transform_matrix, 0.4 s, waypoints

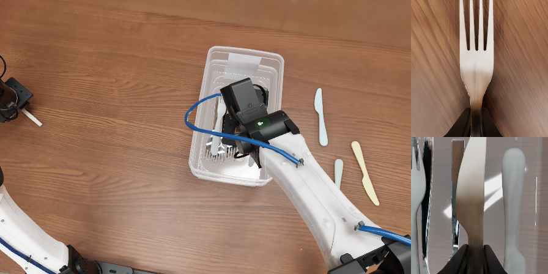R 383 -51 99, 37 3 -93, 2 -100 -2, 14. L 380 570 14, 17 32 -93, 88 -48 -1, 9. Camera 141 3 754, 30 5 -95, 17 -99 0
right matrix: 0.927 0.024 0.374 0.383 0.014 -0.999 0.029 -0.051 0.374 -0.022 -0.927 0.099; gripper: 0.014
left matrix: 0.453 0.875 0.168 0.380 0.815 -0.483 0.319 0.570 0.360 -0.008 -0.933 0.014; gripper: 0.009

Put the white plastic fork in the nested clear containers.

right matrix: 0.933 0.015 0.359 0.381 0.015 -1.000 0.003 -0.055 0.359 0.003 -0.933 0.082; gripper: 0.000
left matrix: 0.451 0.876 0.173 0.380 0.814 -0.483 0.323 0.566 0.367 -0.005 -0.930 0.035; gripper: 0.000
